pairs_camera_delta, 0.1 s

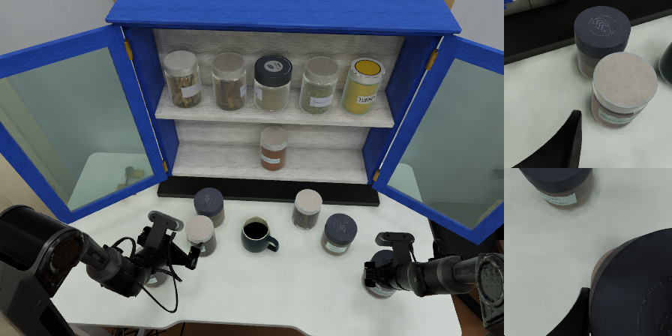R 325 258 832, 2 27 96, 100 4 -3, 86. L -176 177 856, 31 -15 94, 91 32 -25, 99. Camera 965, 0 -62 -79

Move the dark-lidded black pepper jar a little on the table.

R: position x=-28 y=+12 z=+10 rotation rx=+0.3 ry=-4.3 rz=-4.7 grip=-11 | L: position x=+0 y=+0 z=+0 rotation rx=+0.0 ry=+0.1 rz=+0.0 grip=+1
